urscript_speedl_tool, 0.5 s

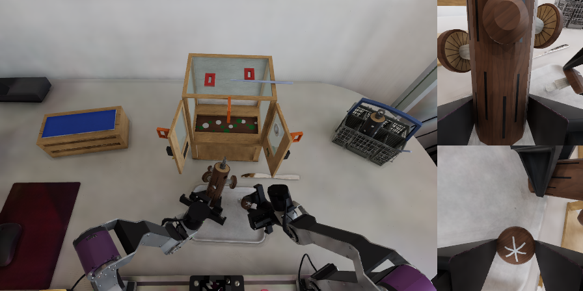R 109 802 254, -52 72 47, -26 -65 71, 46. L -11 804 283, 42 51 75, 87 0 -49, 51. Camera 848, 1 85 52, 100 -1 0

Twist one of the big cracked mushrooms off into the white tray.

speedl(in_tool([-0.001, 0.001, 0.002, 0.00, 0.00, 0.00]), a=5) # right
rq_move(130) # right
speedl(in_tool([-0.001, 0.001, 0.000, 0.00, 0.00, 0.00]), a=5) # left
rq_move(225) # left
